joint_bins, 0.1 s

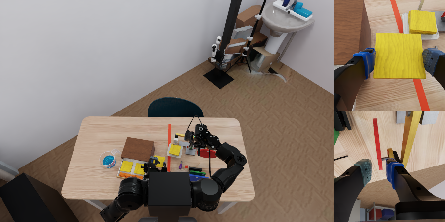R joints 76 47 -77 90 64 37 -87, 317 -182 231, 10 -22 -97, 97 -19 14, 21. L joints 11 -30 41 111 -21 32 15, 244 63 147, 82 -19 -54, -22 -98 2, 62. Camera -180 -2 1279, 57 1 -82, 1 -100 -1

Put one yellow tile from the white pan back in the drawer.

128 128 128 128 128 128 128 58 146 125 113 137 128 121 123 137
